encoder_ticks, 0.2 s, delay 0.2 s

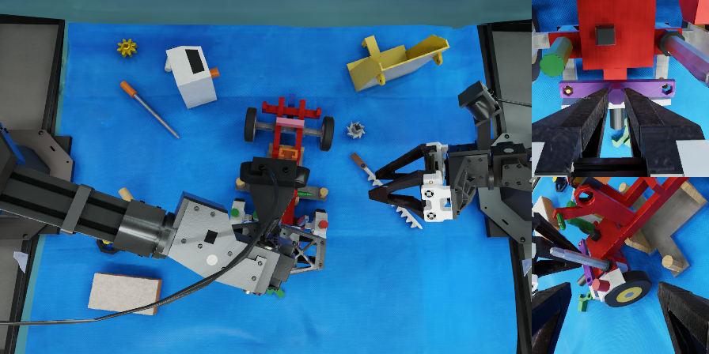R joints 12 -29 68 52 -16 8, -23 -151 144, 3 88 -47, 60 -40 -70, 61. L joints -17 27 -7 13 67 -106, -100 -1 70, 20 -12 -97, -11 -99 10, 11. Camera -136 20 657, 23 -1 -97, 1 -100 1
2182,1712,2820,2635,1869,2141,61,1851,2354,1974,2201,2814,840,11

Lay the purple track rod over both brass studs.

2182,1712,2820,2635,1869,2141,62,1856,2382,1945,2187,2845,861,0
